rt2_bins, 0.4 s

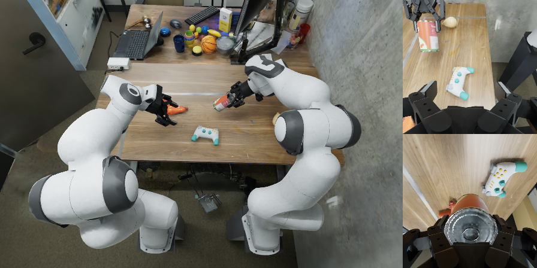R 568 -93 214, -3 67 -74, -100 -2 2, 63. L 415 165 304, 3 -73 -69, -100 -1 -4, 85. Camera -125 44 1156, 46 0 -89, 1 -100 1

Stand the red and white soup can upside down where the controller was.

0 112 142 141 187 128 128 187 151 103 120 72 128 128 0
